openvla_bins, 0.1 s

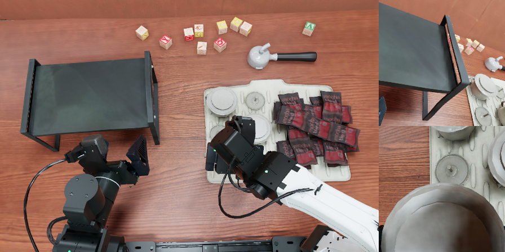R 98 68 803, -18 -13 98, 98 6 18, 93. L -151 41 714, 20 -76 62, 90 -12 -42, 100. Camera 895, -3 -35 -94

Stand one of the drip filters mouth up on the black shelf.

128 125 122 129 116 132 131 133 127 125 118 140 128 255
